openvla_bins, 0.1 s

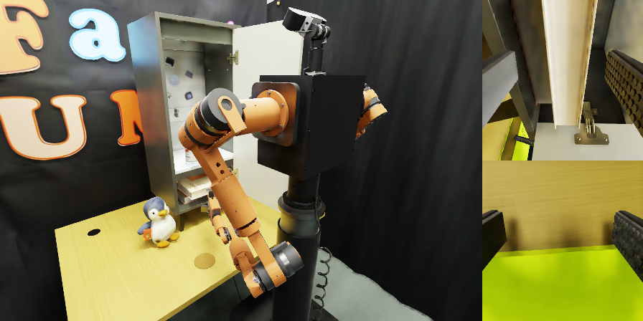R 90 214 1481, -40 89 22, -53 -42 74, 70. L -156 174 1140, -29 -32 90, 0 -94 -33, 61. Camera 739, 0 -94 -34

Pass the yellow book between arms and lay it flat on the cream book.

137 127 130 128 123 126 255 128 128 128 128 128 128 219
